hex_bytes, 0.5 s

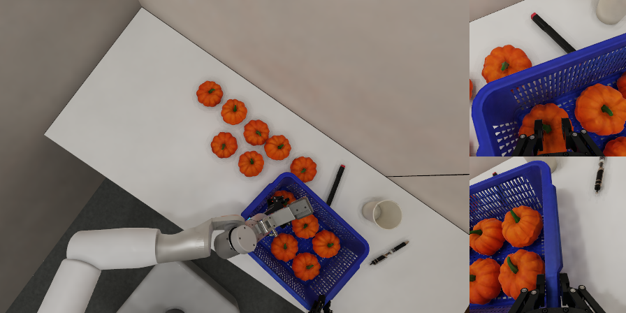R 257 920 -340, 34 59 73, 68 38 -63, 17. L 158 919 -71, 59 76 27, 47 -5 -88, 23. Camera 1012, 0 100 8, 100 0 0

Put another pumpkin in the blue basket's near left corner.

800800800800800800FFF7E95285F98E57E270EAC4
